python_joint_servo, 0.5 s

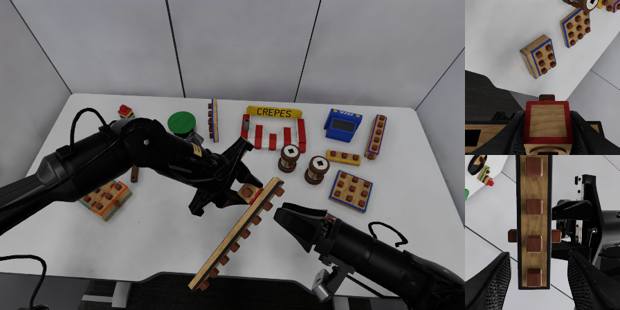R joints 18 59 -16 -60 -52 -86, 202 -82 263, 47 88 -8, -51 35 78, 43. L joints -41 87 -74 -34 50 -63, 244 -20 259, 11 -68 -73, 59 -54 60, 31. Camera 20 -8 695, 56 4 -83, 7 -100 0
right.servo_j([0.306, 1.036, -0.287, -1.053, -0.910, -1.503])
right.gripper.move(0.043)
left.servo_j([-0.716, 1.516, -1.284, -0.592, 0.874, -1.103])
left.gripper.move(0.031)

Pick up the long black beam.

right.servo_j([0.316, 1.057, -0.287, -1.036, -0.906, -1.511])
right.gripper.move(0.042)
left.gripper.move(0.000)
